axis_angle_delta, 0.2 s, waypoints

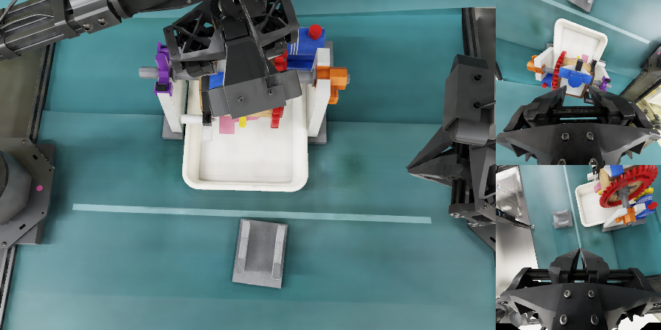R -9 -204 258, 3 53 -85, 97 -20 -9, 0. L 127 31 270, 8 -1 -100, -28 96 -3, 51. Camera -176 0 785, 30 2 -95, 3 -100 -1

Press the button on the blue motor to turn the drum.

right position: 1.8 1.9 0.6; rotation: -0.17 0.40 -0.90 16.3
left position: -4.4 2.5 3.1; rotation: -0.58 -0.04 0.81 15.3; gripper: 5.1
